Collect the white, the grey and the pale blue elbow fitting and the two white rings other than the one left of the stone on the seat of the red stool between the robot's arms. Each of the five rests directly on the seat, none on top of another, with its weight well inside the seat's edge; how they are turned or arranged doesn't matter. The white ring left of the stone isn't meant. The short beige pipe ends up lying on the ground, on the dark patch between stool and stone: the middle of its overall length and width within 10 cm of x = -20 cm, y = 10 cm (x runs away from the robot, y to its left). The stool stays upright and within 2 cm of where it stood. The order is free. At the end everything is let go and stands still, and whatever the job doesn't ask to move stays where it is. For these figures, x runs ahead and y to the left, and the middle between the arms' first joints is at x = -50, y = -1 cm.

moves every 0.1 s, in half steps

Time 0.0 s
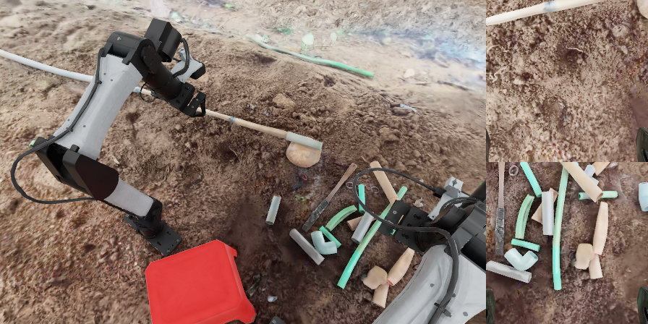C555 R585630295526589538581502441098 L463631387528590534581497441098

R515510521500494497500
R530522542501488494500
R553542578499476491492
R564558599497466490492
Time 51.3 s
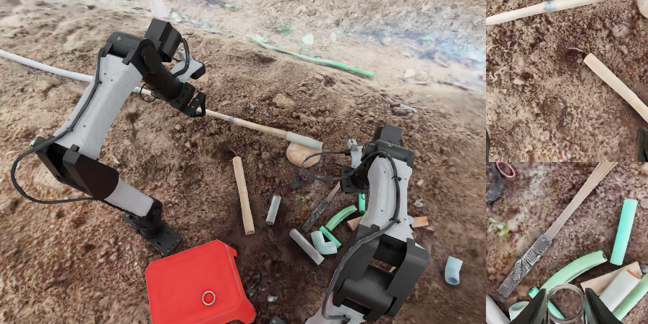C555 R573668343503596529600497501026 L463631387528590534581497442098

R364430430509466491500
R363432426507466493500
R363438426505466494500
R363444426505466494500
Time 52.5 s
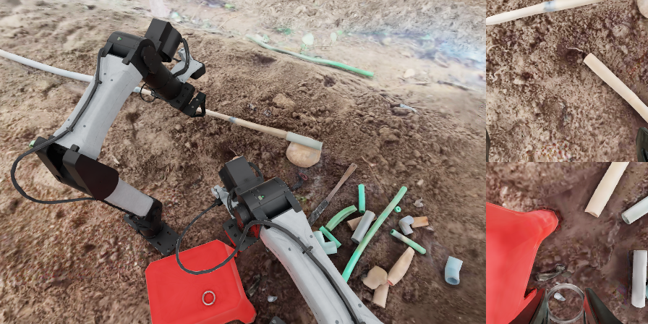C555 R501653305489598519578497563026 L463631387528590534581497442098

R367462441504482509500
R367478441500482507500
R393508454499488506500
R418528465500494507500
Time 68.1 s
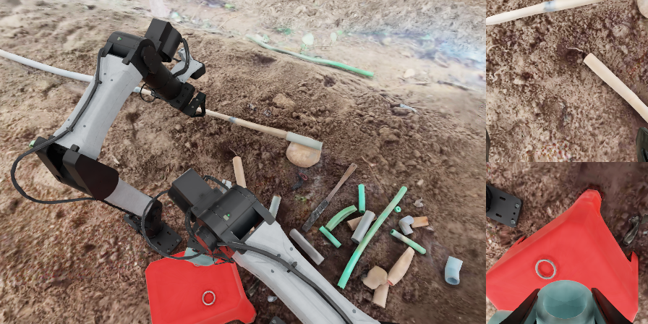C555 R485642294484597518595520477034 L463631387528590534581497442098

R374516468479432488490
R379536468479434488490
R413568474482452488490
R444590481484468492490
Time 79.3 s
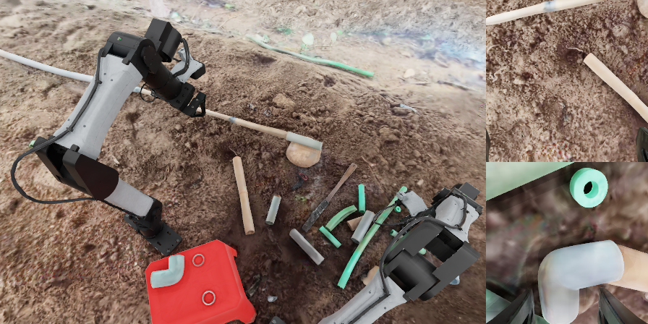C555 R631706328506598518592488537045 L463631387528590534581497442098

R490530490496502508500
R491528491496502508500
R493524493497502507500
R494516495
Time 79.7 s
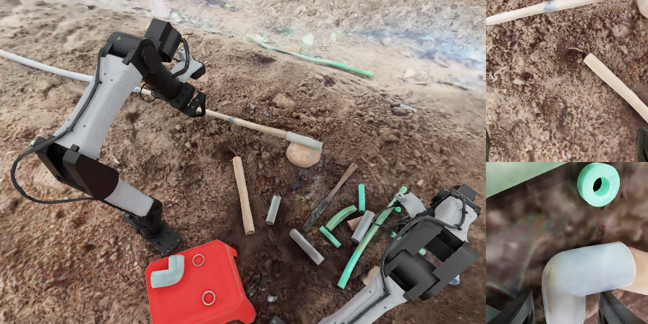C555 R630707327505598517592489537045 L463631387528590534581497442098

R495514493
R494514495
R494514495
R494514495
R494514495
R494514495
R494514495
R494514495
R493514497
R493514497
R493508497
R496504498500502503500
R497504500498500501460
R496504501498500501460
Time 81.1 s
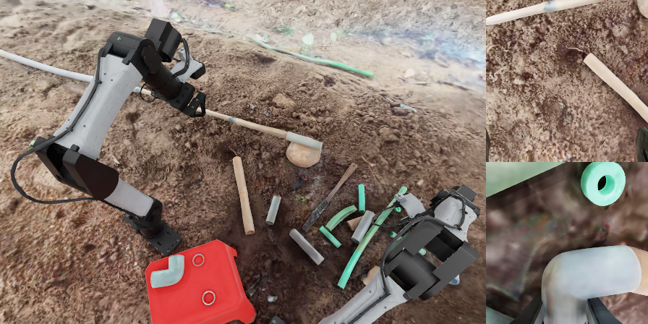C555 R630708327504599517593490537026 L463631387528590534581497442098

R500498500500500500476
R502498499500502500476
R499498498500502500476
R505468504504500495490
R511438509509500489490
R515406511513500483490
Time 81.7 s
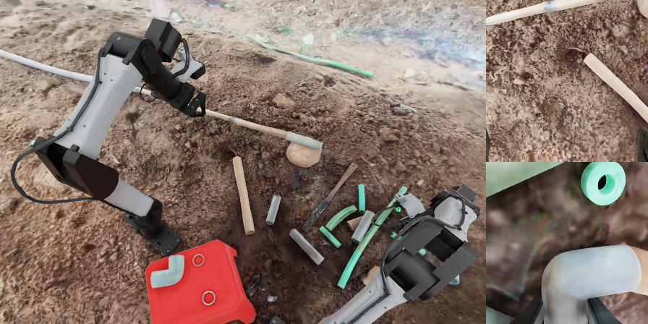C555 R630708327504599516593490536026 L463631387528590534581497442098

R519376516519500479490
R525346521523500474490
R526330523525500470490
R523348518523500471490
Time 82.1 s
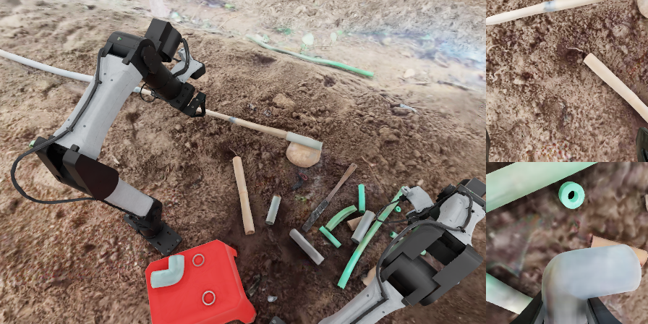C555 R631696328511597523592481535026 L463631387528590534581497442098

R520368515520500476490
R511426509511500487490
R509472506504500495490
R510476507503500493490
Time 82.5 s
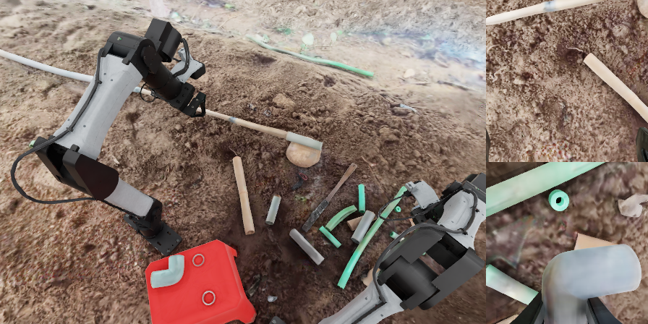C555 R631690329513596526591478535026 L463631387528590534581497442098

R510474507504500492490
R512474506504500492490
R511474505504500495490
R511474505504500495490
R510474507504500492490
R510474507504500492490
R510474507504500492490
R511474505503500493490
R511474505503500493490
R511474505503500493490
R511474505504500492490
R511474505503500493490
R497454500504500492490
R484432494506500491490
R451400483508496487490
R428356482512490482490
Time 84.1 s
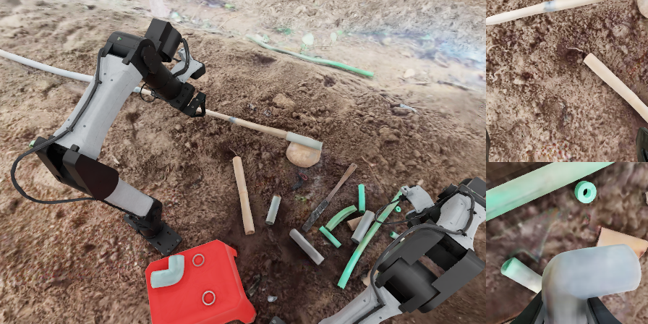C555 R625690325510597523592482536026 L463631387528590534581497442098

R400340483517476476490
R380352483516464474490
R363382477512454479490
R359400475510448480490
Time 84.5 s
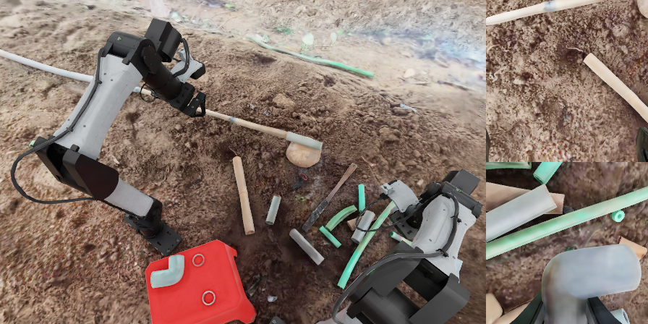C555 R604673320512595529583475550025 L463631387528590534581497442098

R354408471509446481490
R354408471510446480490
R354408471512446479490
R356414468510446480490
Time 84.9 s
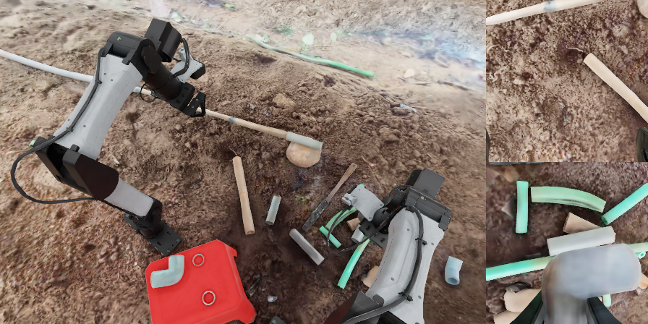C555 R578664314507594532565471570025 L463631387528590534581497442098

R357420465512446482490
R359426461510448483490
R360432455509450481490
R362436451509452481490
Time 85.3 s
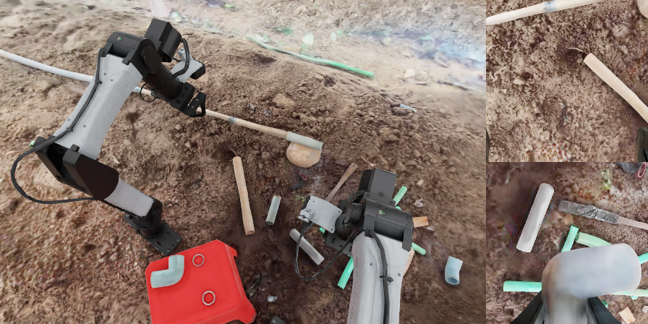C555 R551655307499594534538468587025 L463631387528590534581497442098

R367442445507456483490
R370446443507460483490
R375450442508464484490
R378446442511468487490
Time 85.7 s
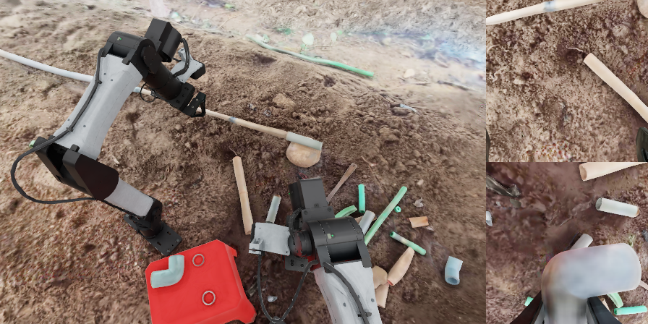C555 R524652295494596527504473596025 L463631387528590534581497442098

R382440444515474490490
R381440447515476494490
R380448448514478495490
R377454448510478497490
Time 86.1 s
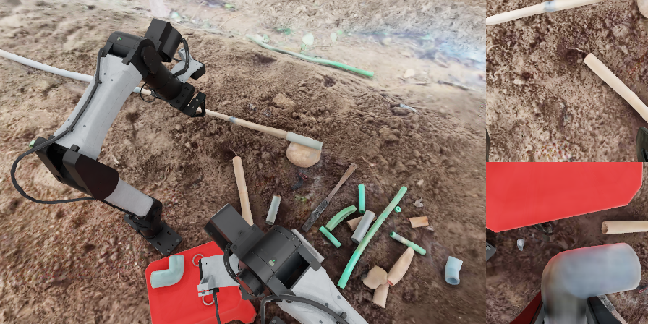C555 R501648283494597523476476594025 L463631387528590534581497442098

R373456446510478500490
R370456443507476503490
R377474445506476501490
R384490448504476502490
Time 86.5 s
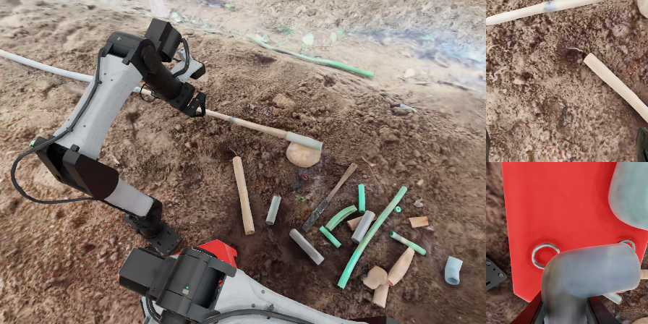C555 R481647272495598519458480589025 L463631387528590534581497442098

R417518466503484500490
R446536482503492500490
R472532495
R492528499503498500490
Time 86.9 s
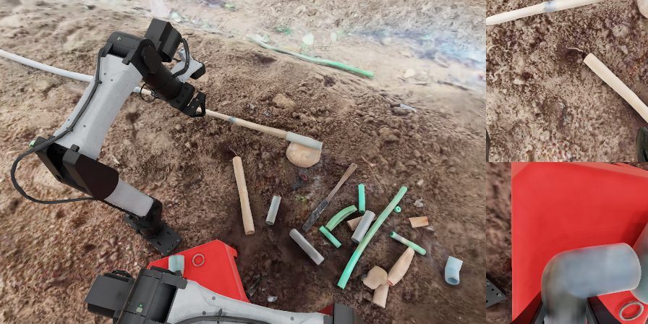C555 R470657267499598517451484586025 L463631387528590534581497442098

R497516502
R497510502506498505490
R497498502506498505490
R497488502506498508490
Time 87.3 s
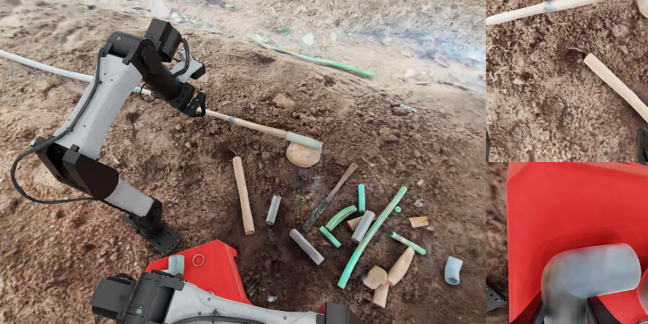C555 R470661267500599517450485586025 L463631387528590534581497442098

R497484502506500508490
R498484504506500508490
R498484504505498507490
R498484504505498507490
R498484504505498507490
R497484502505498507490
R498484504505498507490
R498484504505498507490
R498484504505498507490
R498484504506498508490
R497484502505498507490
R497484502505498507514
R497484502505498507512
R497484502505498507510
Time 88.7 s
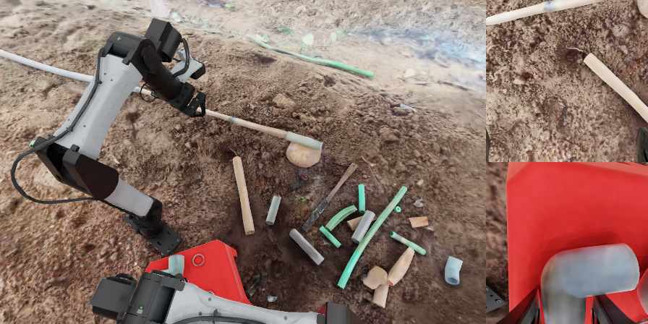C555 R470661267500599517451485586037 L463631387528590534581497442098

R497484502505498507500
R497484502505498507500
R497484502505498507500
R506460498507498517500
R515438497511500526500
R539400496517502542500
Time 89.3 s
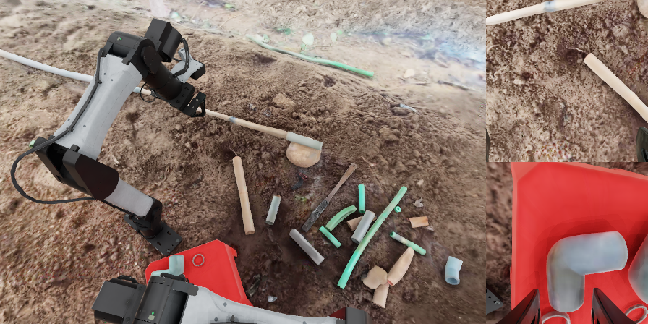C555 R471655266490598520451478584037 L463631387528590534581497442098

R558382498522506551500
R600410519517526537505
R635450541510544517505
R653490560504558499508
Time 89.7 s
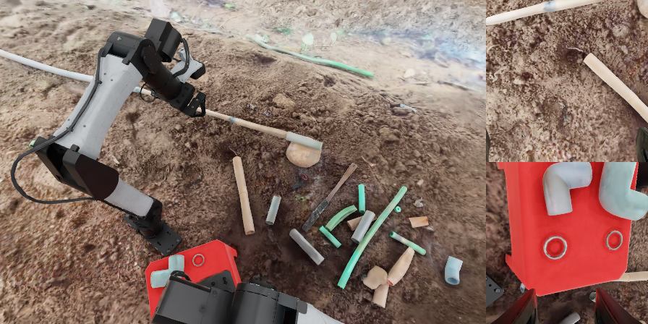C555 R485641267473592528465464586041 L463631387528590534581497442098

R654502564501562494506
R657504565500560493508
R657506558497554492505
R654510550494548492507
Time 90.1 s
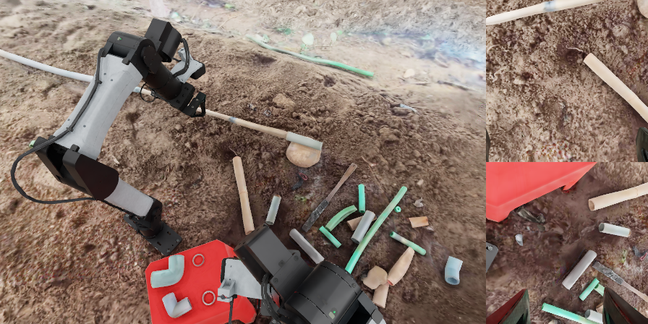C555 R517641281492592538509463592053 L463631387528590534581497442098

R651514542493540493505
R646518539492534496506
R640520538496530498500
R639526536496530501505
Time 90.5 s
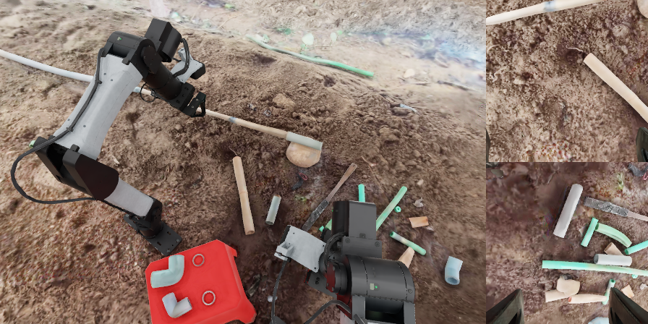C555 R545643288509593537542463583060 L463631387528590534581497442098

R642534536495532503500
R644538532497538507500
R644542530500542510500
R644544522504548512505
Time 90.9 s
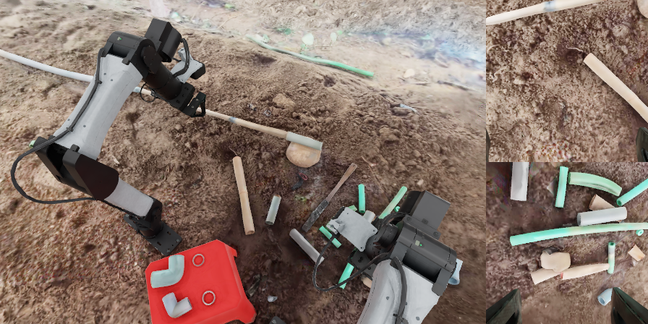C555 R572650295517593532564465568063 L463631387528590534581497442098

R647548520505554514505
R648550515508558514500
R650548513510564515500
R657544506515570514500
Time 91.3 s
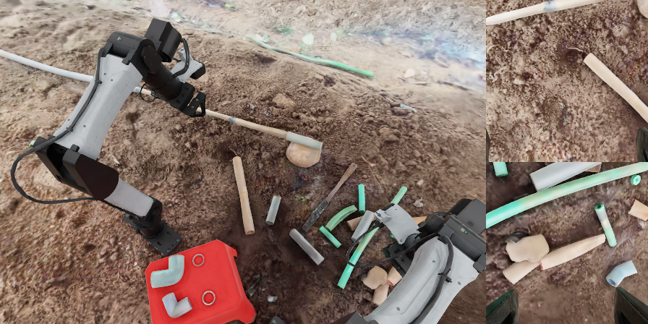C555 R594660297520594528582468548067 L463631387528590534581497442098

R663542501518574514500
R662546500519574516500
R659550502519574516500
R657552503522574516500
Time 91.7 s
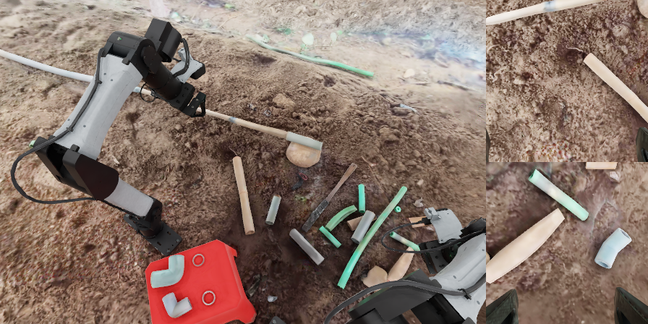C555 R621670298524594525595472512067 L463631387528590534581497442098

R660552504520576515500
R659556502519576516500
R659564502519576516500
R625582496511564519500
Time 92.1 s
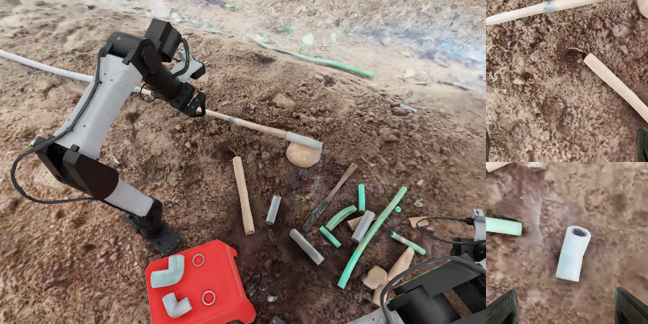C555 R650683299525594522594481471067 L463631387528590534581497442098

R589600490506554523500
R544588496502534520500
R521570502499520516500
R511532502500510507500
